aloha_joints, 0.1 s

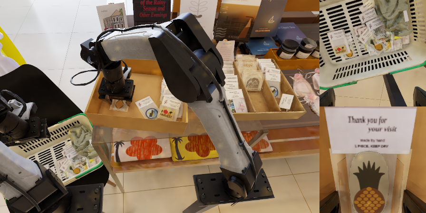R joints 46 132 103 -60 1 57, 312 85 16, 2 0 -100, -18 -98 0, 61. L joints 36 104 39 -19 6 26, 225 377 -49, 14 -2 -99, 17 -98 4, 76. Camera -94 8 572, 56 -9 -82, -10 -99 4
[0.633, 1.818, 0.687, -0.338, 0.099, 0.459, 0.77, 0.798, 2.311, 1.797, -1.044, 0.024, 0.986, 0.62]

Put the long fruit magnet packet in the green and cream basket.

[0.633, 1.818, 0.687, -0.338, 0.099, 0.459, 0.78, 0.797, 2.317, 1.792, -1.045, 0.022, 0.986, 0.54]
